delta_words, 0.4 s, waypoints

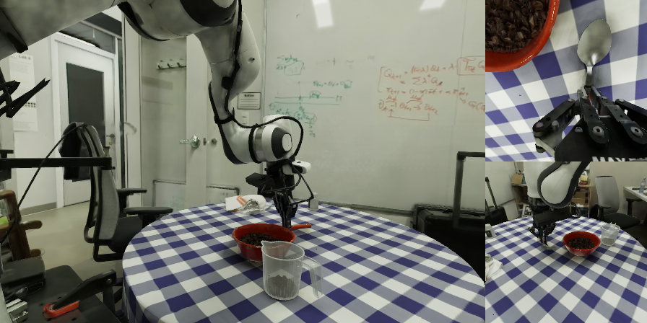R 145 272 782, 13 99 3, -32 2 95, 13. Camera 298, 0 9 100, 100 -2 0

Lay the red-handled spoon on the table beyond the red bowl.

R right 4 down 10 away 7 tipaway 1 ccw 1 tipright 1 open 20
